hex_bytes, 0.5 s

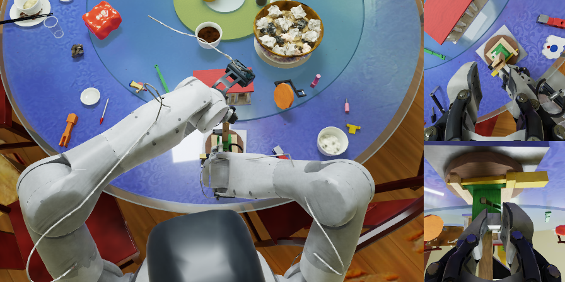R 20 1048 357, -1 86 50, -100 -2 1, 15. L 35 821 408, 28 88 39, 73 7 -68, 34. Camera 1139, -1 93 36, 100 1 0

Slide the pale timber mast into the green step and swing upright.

7B98978229C67EDAE9FFF7FF800807800800800B86
